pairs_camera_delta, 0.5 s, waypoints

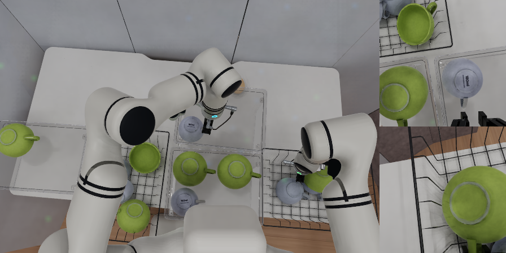R 381 154 990, 26 27 93, -19 96 -22, 22. L 55 -6 846, 0 29 96, 23 -93 28, 22. Camera 1032, 0 -29 -96

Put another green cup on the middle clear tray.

R: position x=-1 y=+0 z=-8 grip=-22 | L: position x=+1 y=+0 z=-1 rotation rx=+0.0 ry=+0.1 rz=-0.1 grip=+1
